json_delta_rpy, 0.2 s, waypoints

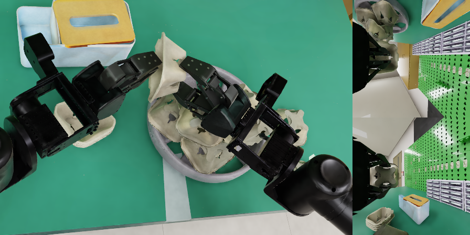R 517 -76 262, 68 73 0, 0 0 -100, 58. L 530 -22 266, 53 -84 3, -1 3 100, 14. Camera 149 203 887, 39 -35 -85, -13 -93 33

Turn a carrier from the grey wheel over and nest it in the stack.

{"right": {"rotation": {"roll": 0.0, "pitch": 0.0, "yaw": -0.1}, "grip": 0.45}, "left": {"position": {"x": -4.9, "y": -23.7, "z": -3.4}, "rotation": {"roll": -1.7, "pitch": 0.2, "yaw": 0.1}, "grip": 0.16}}
